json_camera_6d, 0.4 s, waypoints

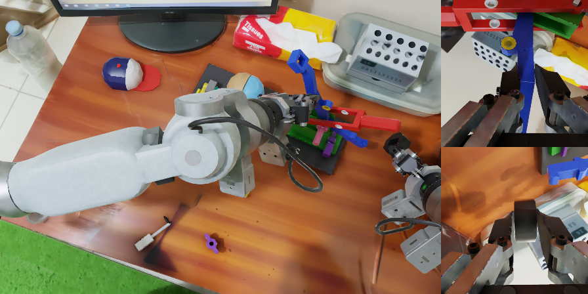R 321 10 760, -1 -37 93, -77 -59 -24, 20. L 160 -85 719, 63 -29 73, -78 -18 60, 16. Camera 842, 0 -31 -95
{"right": {"position": [0.321, 0.010, 0.760], "rotation": [-0.637, 0.718, 0.280, -0.771, -0.589, -0.242], "gripper": 0.020}, "left": {"position": [0.160, -0.085, 0.719], "rotation": [0.040, 0.940, 0.338, -0.779, -0.182, 0.599], "gripper": 0.016}}

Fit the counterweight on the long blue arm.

{"right": {"position": [0.300, 0.019, 0.787], "rotation": [-0.578, 0.740, 0.345, -0.816, -0.526, -0.239], "gripper": 0.000}, "left": {"position": [0.160, -0.086, 0.720], "rotation": [0.041, 0.940, 0.338, -0.780, -0.181, 0.599], "gripper": 0.000}}
